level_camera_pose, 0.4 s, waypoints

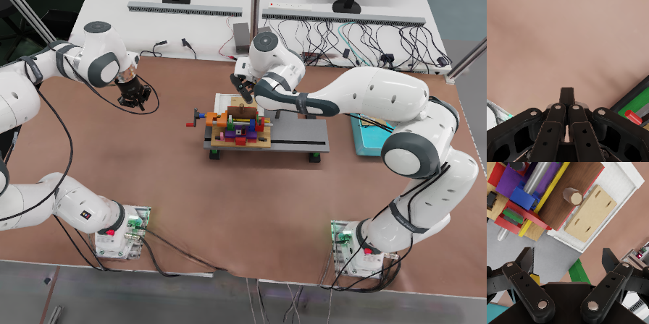R 59 814 667, -1 97 26, -56 -22 80, 88. L -407 814 604, -1 100 -3, 80 3 60, 1. Camera 1113, 1 91 41, 100 -1 0
R515703417499597526444478580088 L398704401499600497580503560001

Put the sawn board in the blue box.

R512714432501600509479491597088 L390698398500600500585500553000
